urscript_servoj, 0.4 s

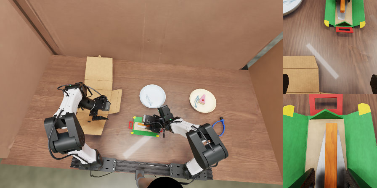R joints 29 102 39 -5 -36 -52, 241 -9 25, 3 66 -75, 100 -5 0, 35. L joints 18 101 70 -76 39 114, 277 228 141, 0 -68 -73, -100 1 0, 91. Camera 17 28 932, 44 2 -90, 8 -100 2
servoj([0.5001, 1.7757, 0.6848, -0.0870, -0.6345, -0.9076]) # right
rq_move(158) # right
servoj([0.3126, 1.7683, 1.2300, -1.3238, 0.6833, 1.9965]) # left
rq_move(7) # left

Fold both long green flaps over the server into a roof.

servoj([0.4869, 1.7582, 0.6555, -0.0700, -0.6685, -0.9253]) # right
rq_move(162) # right
rq_move(6) # left
